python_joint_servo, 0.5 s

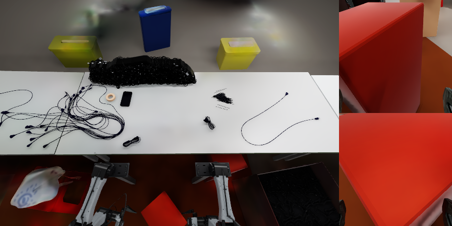R joints 178 178 72 26 68 80, -288 -143 -254, -3 93 -37, 100 3 -1, 94. L joints 168 184 69 33 -77 -75, -276 201 -252, -24 -95 -22, -96 27 -13, 96. Camera -158 -21 970, 50 -2 -87, -1 -100 2
right.servo_j([3.105, 3.108, 1.251, 0.460, 1.183, 1.399])
right.gripper.move(0.094)
left.servo_j([2.927, 3.218, 1.206, 0.571, -1.349, -1.310])
left.gripper.move(0.096)

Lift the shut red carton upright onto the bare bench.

right.servo_j([3.068, 3.272, 1.362, 0.559, 1.166, 1.314])
right.gripper.move(0.095)
left.servo_j([2.926, 3.372, 1.357, 0.556, -1.353, -1.316])
